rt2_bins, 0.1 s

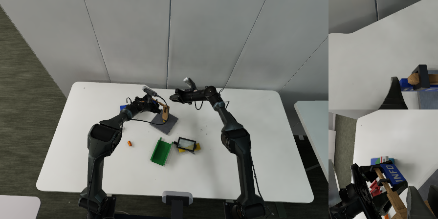R 539 4 167, 21 82 -53, 12 -56 -82, 16. L 532 112 115, 62 -35 -70, -50 -86 -1, 55. Camera -80 48 1042, 53 0 -85, 4 -100 3

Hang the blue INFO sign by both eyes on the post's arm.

0 128 128 128 128 128 128 216 127 126 128 128 128 128 218
